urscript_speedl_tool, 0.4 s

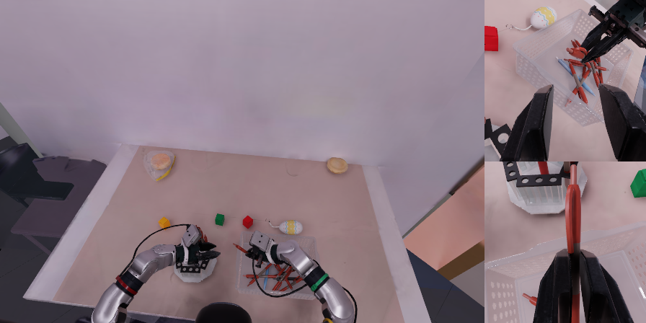R 32 862 376, -74 62 24, 34 4 94, 8. L -81 814 366, 89 37 28, 42 -41 -81, 36. Camera 991, 1 73 69, 100 -1 0

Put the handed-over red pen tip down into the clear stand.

speedl(in_tool([0.032, -0.016, 0.006, 0.06, 0.24, -0.06]), a=5) # right
rq_move(255) # right
speedl(in_tool([-0.014, 0.019, 0.021, -0.14, 0.13, -0.07]), a=5) # left
rq_move(147) # left
